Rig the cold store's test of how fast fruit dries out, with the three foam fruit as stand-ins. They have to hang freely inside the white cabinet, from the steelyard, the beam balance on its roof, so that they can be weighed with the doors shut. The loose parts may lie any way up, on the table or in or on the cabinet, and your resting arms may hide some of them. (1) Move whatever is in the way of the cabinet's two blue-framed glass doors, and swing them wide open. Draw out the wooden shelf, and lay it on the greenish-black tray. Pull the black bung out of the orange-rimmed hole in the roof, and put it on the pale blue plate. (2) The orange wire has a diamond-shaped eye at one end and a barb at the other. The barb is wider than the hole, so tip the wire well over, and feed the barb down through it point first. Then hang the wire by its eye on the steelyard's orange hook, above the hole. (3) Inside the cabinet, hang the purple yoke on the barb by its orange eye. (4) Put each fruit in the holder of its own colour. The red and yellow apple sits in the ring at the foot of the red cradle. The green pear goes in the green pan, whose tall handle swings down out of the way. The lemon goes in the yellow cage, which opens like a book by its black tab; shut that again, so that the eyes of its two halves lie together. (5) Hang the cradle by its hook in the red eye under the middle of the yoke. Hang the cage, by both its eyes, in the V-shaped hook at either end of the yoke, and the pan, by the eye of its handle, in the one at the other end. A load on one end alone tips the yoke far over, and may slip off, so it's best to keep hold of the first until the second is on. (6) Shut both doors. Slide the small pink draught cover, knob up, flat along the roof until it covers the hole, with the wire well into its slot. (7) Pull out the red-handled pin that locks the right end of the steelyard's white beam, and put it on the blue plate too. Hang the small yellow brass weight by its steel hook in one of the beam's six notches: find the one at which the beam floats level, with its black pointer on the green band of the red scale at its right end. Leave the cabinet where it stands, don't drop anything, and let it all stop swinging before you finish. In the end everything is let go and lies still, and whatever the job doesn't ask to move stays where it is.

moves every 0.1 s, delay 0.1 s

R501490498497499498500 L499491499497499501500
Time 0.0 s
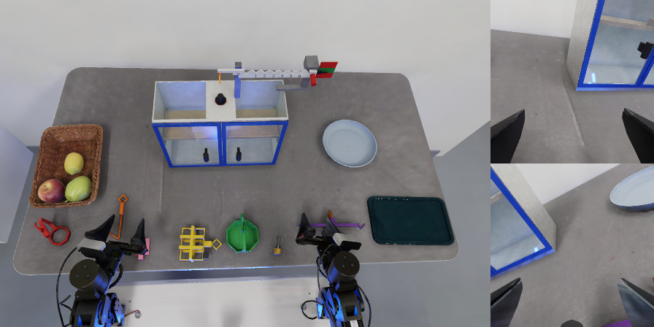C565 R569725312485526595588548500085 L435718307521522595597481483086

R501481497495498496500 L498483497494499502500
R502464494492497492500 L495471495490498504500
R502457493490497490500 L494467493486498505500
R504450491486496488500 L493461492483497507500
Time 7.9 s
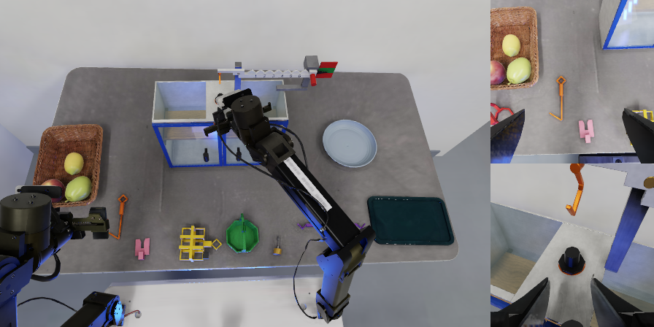C565 R502672371463548579591500542036 L428663297498580560600500503086

R497501501
R497500500
R497500500
R497500500
R497500500
R497500500
R498500501
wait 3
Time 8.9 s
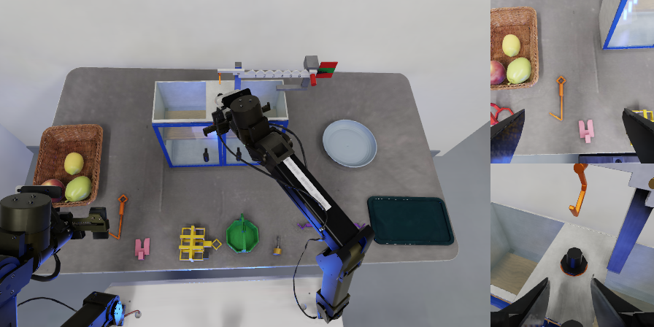C565 R501672371462548579590500543036 L428663297498580560600500503086

hold
R497504508
R495507516
R495509519
R496508516
R497505513
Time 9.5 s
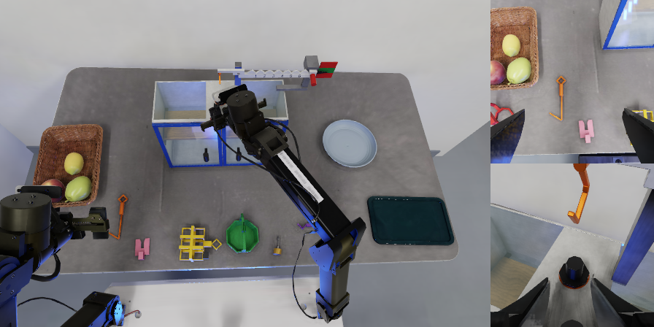C565 R499674376462548579590500543036 L428663297498580560600500503086

R498502508
R499502507
R499503506
R499504507
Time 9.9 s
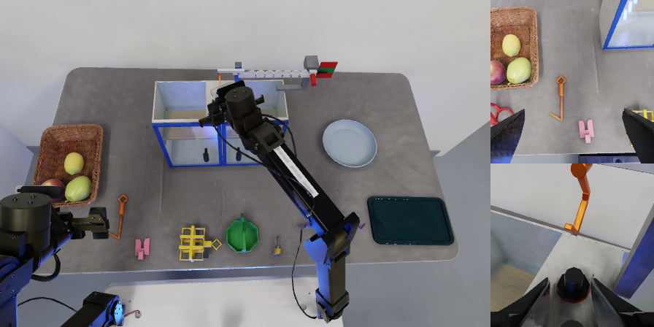C565 R498675379462548579590500543036 L428663297498580560600500503086

R498505507
R498504507
R499504506
R500504504
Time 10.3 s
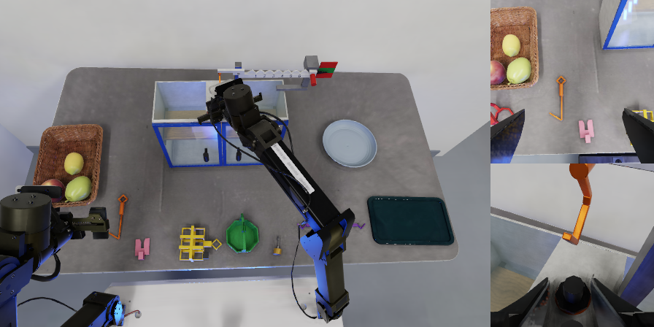C565 R497676382462547580590500543036 L428663297498580560600500503086

R501503501
R501502500
R501502500
R501502500
R501502500
R501502500
R501502500
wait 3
R500501500500499500464
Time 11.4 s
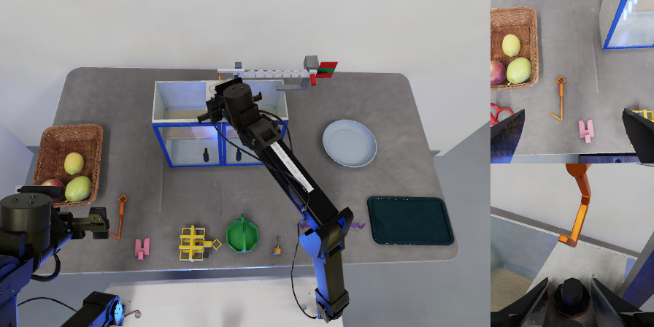C565 R497677383462548579590500543036 L428663297498580560600500503086

R500501500500499500464
R502503500500500499476
R502503500500501499476
R501503500499501499476
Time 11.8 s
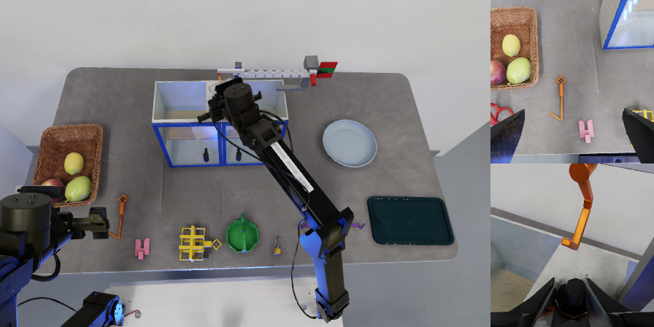C565 R496676383461547579590500544025 L428663297498580560600500503086

R502503500
R502503500
R501503500
R501503500
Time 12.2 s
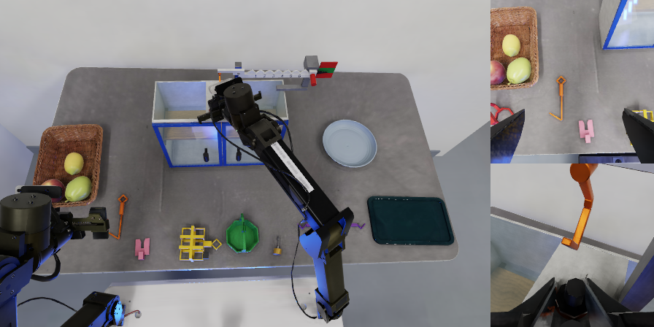C565 R496676383461547579590500544025 L428663297498580560600500503086

R502503500
R502503500
R502503500
R501503500
R501502500
R502503500
R502503500
R501503500
R501503500
R502503500500501500514
R502502500500501500507
R501502500500501500505
R502502500
R501502500
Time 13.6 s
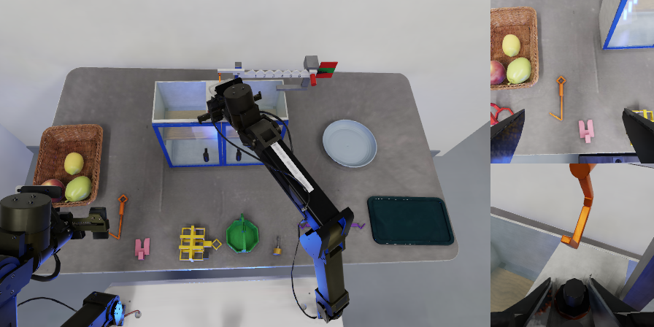C565 R496677383461547579590500544032 L428663297498580560600500503086

R501501499
R502499500
R503496501
R502496500
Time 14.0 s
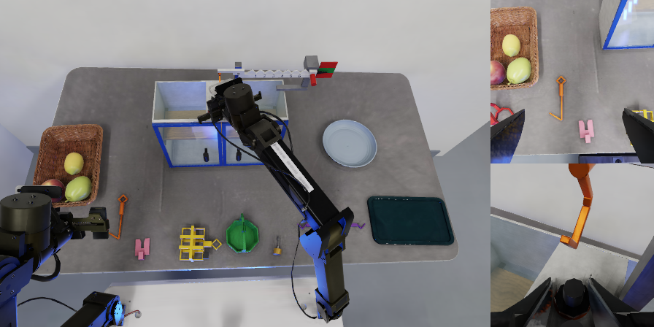C565 R497676383461547579590500544032 L428663297498580560600500503086

R501498500
hold
hold
hold
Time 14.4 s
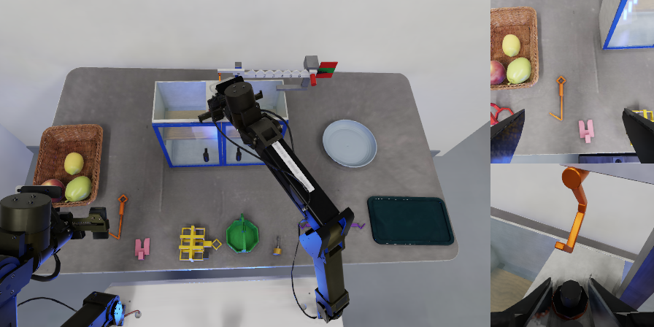C565 R497676383462547579590500544032 L428663297498580560600500503086

R500500500500500500469
R500500500500500500469
R500500500500500500483
R500500500500500500485
